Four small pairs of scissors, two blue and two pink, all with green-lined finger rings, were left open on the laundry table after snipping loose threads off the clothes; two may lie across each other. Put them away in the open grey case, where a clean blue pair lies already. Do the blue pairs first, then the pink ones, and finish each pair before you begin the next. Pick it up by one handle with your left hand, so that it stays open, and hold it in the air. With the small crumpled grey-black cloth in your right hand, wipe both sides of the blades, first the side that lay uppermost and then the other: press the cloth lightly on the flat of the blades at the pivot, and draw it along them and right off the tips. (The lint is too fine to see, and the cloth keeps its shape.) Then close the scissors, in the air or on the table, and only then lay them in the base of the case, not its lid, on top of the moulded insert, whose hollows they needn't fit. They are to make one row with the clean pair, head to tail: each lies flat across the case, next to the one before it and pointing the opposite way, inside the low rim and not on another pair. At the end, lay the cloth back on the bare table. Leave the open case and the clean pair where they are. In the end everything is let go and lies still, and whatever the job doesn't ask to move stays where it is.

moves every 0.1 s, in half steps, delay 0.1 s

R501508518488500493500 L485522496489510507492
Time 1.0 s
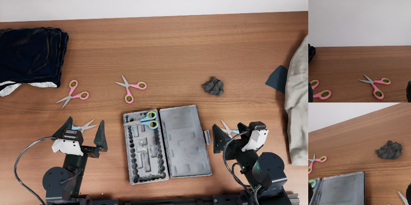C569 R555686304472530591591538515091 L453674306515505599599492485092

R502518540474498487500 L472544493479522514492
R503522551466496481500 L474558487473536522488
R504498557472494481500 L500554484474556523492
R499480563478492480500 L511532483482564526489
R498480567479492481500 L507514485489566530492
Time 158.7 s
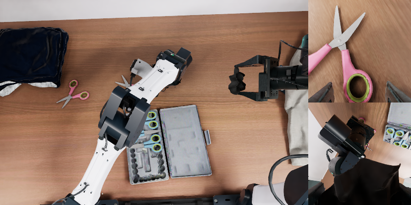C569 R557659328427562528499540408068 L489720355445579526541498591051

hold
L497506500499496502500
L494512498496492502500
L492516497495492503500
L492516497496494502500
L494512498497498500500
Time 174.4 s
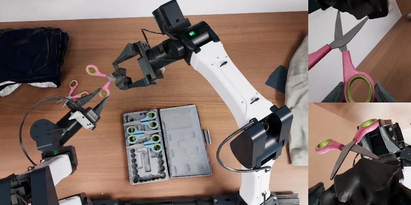C569 R482653331414548481536530412068 L465671325570496571563552442030

R518416474518488516490
R510438475519490512490
R506456489523494510490
R503470492522496507490
R500478484516496505490
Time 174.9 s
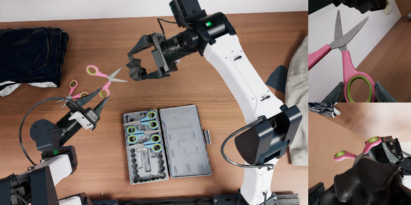C569 R488653335416552488534535413068 L465671325570496571562552441030

R493476477514494508490
R488468473513494510490
R485462470511492511490
R483456466511492511490
R482454465510492513490
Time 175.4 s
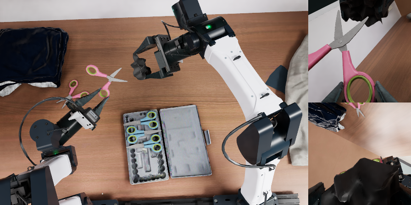C569 R491660340418558494532537413068 L465671325570496571562552441030

R482454465509492512490
R482452465507490513490
R480452467507490513490
R480450464543464516490
R479448463580438518490
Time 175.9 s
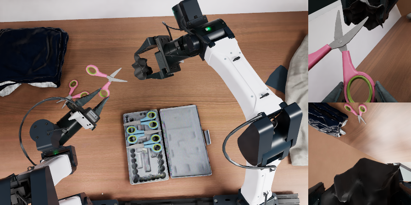C569 R492663341420560497533540415068 L465671325570496571562552441030

R477446461610418518490
R475444460626406521490
R477444459635400520490
R477442459638398519490
R477440459639396521490
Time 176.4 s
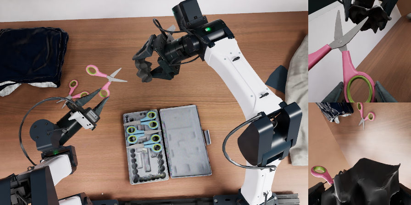C569 R492664341421561497560578480068 L465671325570496571562552441030

R475440457641394522490
R475438457641394522490
R475438457641394522490
R475438457641394522490
R475438457641394522490
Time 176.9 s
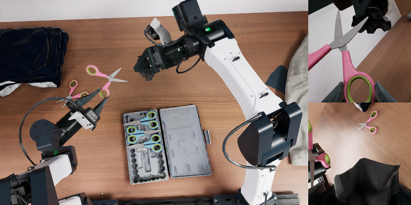C569 R492664342421561497542557570068 L465671325570496571562552441030

R475438457641394522490
R475438457641394522490
R475438457641394522490
R475438457641394522490
R475438457604420521490
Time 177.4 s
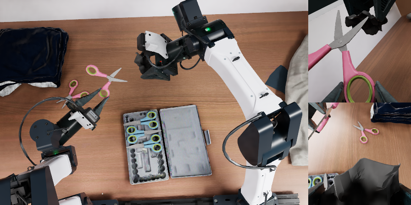C569 R492664342421561498486485598068 L465671325570496571562552441030

R475438457565446521490
R475438457535466520490
R475438455521476519490
R475436455514480518490
R475436455508482519490
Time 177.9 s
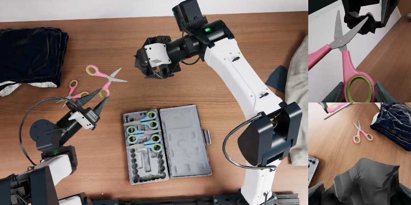C569 R492663342421561499469462587068 L465671325570496571562552441030

R478442460506486518490
R479458465500488516490
R480478474497490510490
R484496485495494506490
R492504494496498502490
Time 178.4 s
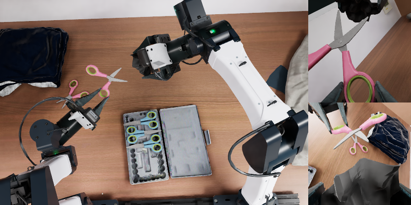C569 R490655338417555497468456584068 L465671325570496571562552441030

R496506499
R499506502
R499506502
R500506503
R500506503
R500506503
R500506503
R500506503
R500506503
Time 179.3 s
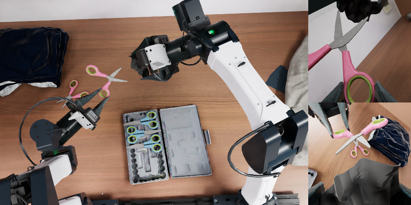C569 R489655337416554496467456584068 L465671325570496571562552441030

R500506503
R500504503
R500504503
R500504503
R500504503
R511510519499502494490
R520518533500506490490
R526518551506508487490
R531512560511510486490
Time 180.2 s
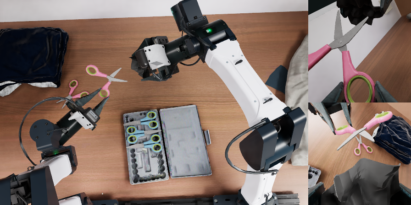C569 R489658338418557494467461586068 L465671325570496571562552441030

R519510553516512487490
R502514542516512487490
R474520520511510489490
R455530502506508489490
R438540482499504492490
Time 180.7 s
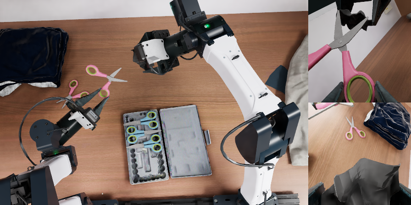C569 R489661345423563504469456584068 L465671325570496571562552441030

R440542476495504493490
R463530486495506493490
R471520485495506496490
R474514487497506498490
R472512483497504498490
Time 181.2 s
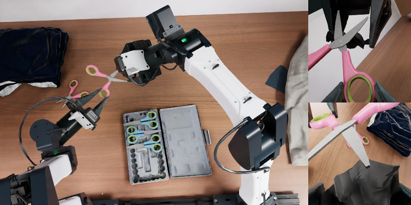C569 R477667340424565504468457585068 L465671325570496571562552441030

R478504485
R485488478
R490476467
R495472473
R501464483
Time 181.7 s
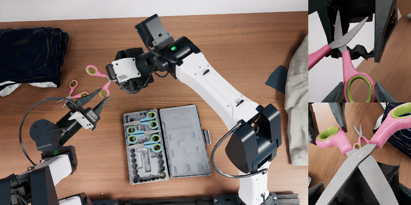C569 R473670336426567502467461586068 L465671325570496571562552441030

R507460495508504503490
R508464496506504502490
R507466498506502502490
R505466497508502503490
R505468497506500505490
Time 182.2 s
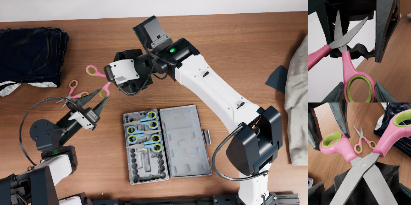C569 R473668335426567503468461586068 L465671325570496571562552441030

R504478495
R501490496
R498492496
R497492498
R497494498
R497494498
R498494496
R498494496
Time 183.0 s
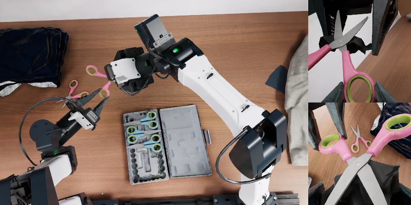C569 R474666335426567506469458585068 L465671325571495570562553441030

R500494497
R500496497
R500494497
R500496497
R500496497
R498496499
R498496499
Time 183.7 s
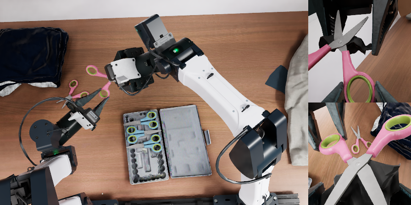C569 R474666335426567505469459586068 L465671324571495570561553441030

R498496499
R498496499
R498496499
R503492500
R510490500
R516484500
R520480500
R524476501
R526472500
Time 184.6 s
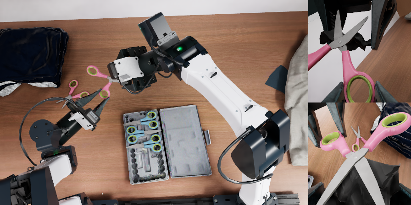C569 R477664335425566505470460586068 L466671324572496569561553441030

R529466502 L498500503
R530462504 L498500503
R532458508506498502490 L498500503
R534456512509498502490 L498500503
R534454514509498502490
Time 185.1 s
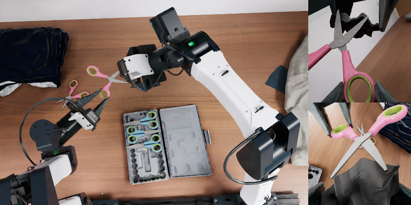C569 R484661334426567503469463588068 L465671324571496570561553441030

R533454516510498503490
R537468521508500499490 L502496497
R546488532508506493490 L504496495
R556488532506506489490 L504496495
R566476526506506489490 L504496495
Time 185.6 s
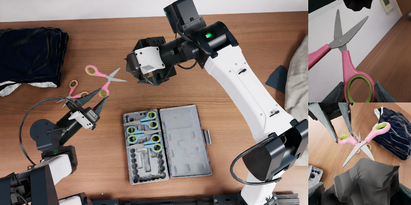C569 R489651332423563500468461586068 L465671325570496571563552442030

R549480531509506492490 L504496495
R529502531509506492490 L504496495
R516520525506506489490 L502496497
R514524524501506488490 L502496497
R514524524501508488490 L502496497
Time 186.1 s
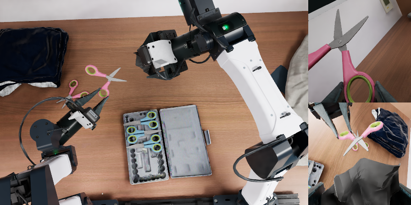C569 R494645333421562501468458585068 L465671325570496571563552442030

R514524524501508488490 L502496497
R513524526501508488490
R511524524501506488490
R506522518499504492490
R502524514498502493490
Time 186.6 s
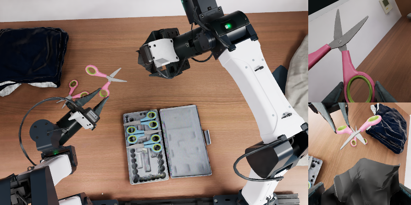C569 R495645335423564505469457584068 L465671325570496571562553442030

R501522508
R499512504
hold
hold
hold
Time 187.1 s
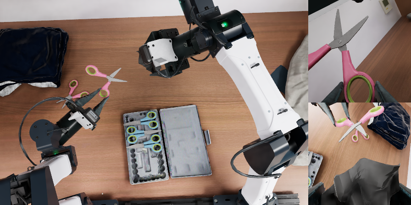C569 R496648336425566505468458585068 L465671325570496571562552442030

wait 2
R516522505488504506490 L483522486489496507490
R536544513480506510490 L465544473479492514490
R535548510477506510490 L468532472491494518490
R536548506474506513490 L472532465496498525490
R533550506472504516490 L468548460487498526490
R527546501474504513490 L470528466499500527490
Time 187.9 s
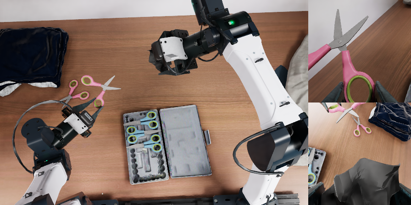C569 R503655340423564502475467591068 L459681319566515574565537434030

R514530498450526512490 L470516471507502533490
R497516490425546507490 L465522467501504534490
R493508487423548508490 L467514474505504532490
R495510491409558505490 L464512474510508536490
R495510491401566503490 L462522467503508535490
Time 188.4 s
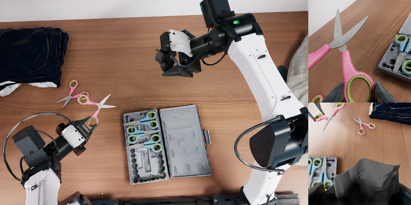C569 R506658341421561500499499600068 L453692308562536570564529429030

R496512492406562502490 L464520472504510534490
R496510492402566502490 L462528470501512537490
R496510492396570502490 L460538463494510536490
R496510492404564503490 L463538466494510533490
R497510490394574503490 L466552478488512534490
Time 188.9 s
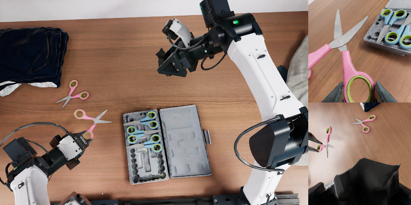C569 R506659341420561499534546582068 L448699299558549565560527425030

R497510490379582501490 L467566487480514532490
R497510490366592502490 L472582493469512526490
R496508492362596501490 L475590503465512526490
R496508492396570502490 L482562506472508519490
R496508492395572501490 L497548495472504503490
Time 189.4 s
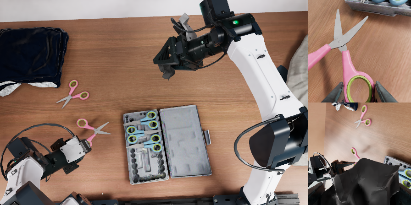C569 R506659341420560499560579511068 L445713295554568550551521417030

R496508492386578502490 L506544487475502490490
R498508493372590501490 L511544483476502486490
R498508493364596502490 L512538484480502487490
R498508493398570501490 L508524493487502490490
R498510493435544502490 L504518498492502494490
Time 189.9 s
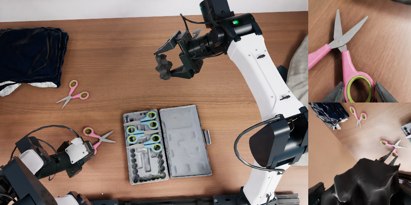C569 R506659341420560499542555428068 L448722290560571536551500414030

R498508493465522503490 L500510503
R498510493479510501490 L497506508
R498510493486506502490 L497504508500502500514
R498510493492502501490 L497504508500502500513
R498510493493502502490 L497504508500502500511
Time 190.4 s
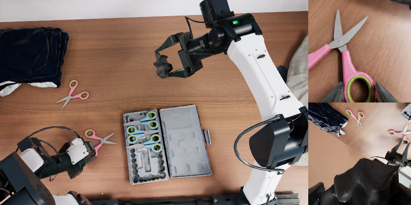C569 R506659341420560498535545418068 L448723290561571535551498414036

R499504494 L497504508
R498500496 L498504506
R500494497 L499502504
R501492498 L491488511509502507500
R500494497 L484476520517500514500
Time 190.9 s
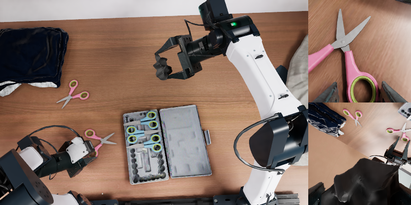C569 R506661340419559497534542416068 L448723291561571535551498414042

R501494498 L474454533530500524500
R501494498 L466438540536500531500
R501492498 L492454539518512532515
R501492498 L517478536495522529515
R501492498 L528502532476524527513
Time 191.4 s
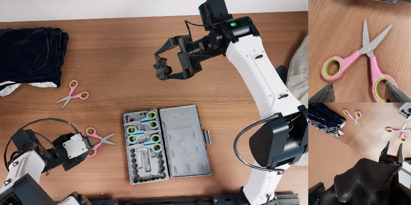C569 R506661340419559497534542416068 L446715299551575541541521411056

R501492498 L523514529469520529507
R501492498 L520528523465518531500
R501494498 L516532515468516531500
L505526509475510526500
L491520498482504516500
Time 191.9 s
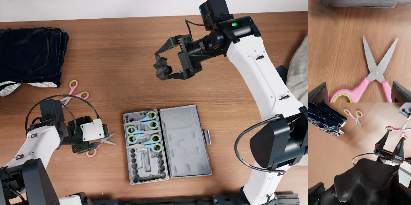C569 R506660340419559497534543416068 L453718306542589519521511403062

L483514492487498510500
L488516486489498504500
L492516484489498501500
L496514486490498500500
L496514486490500500500
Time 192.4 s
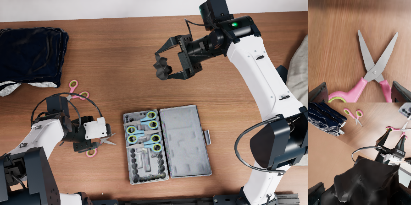C569 R506660340419559497534543416068 L452721305540591513520505402062

L497514488490500500500
L498518483488500499500
L499522479487500500500
L499520476487500500500
L499520476490500500500
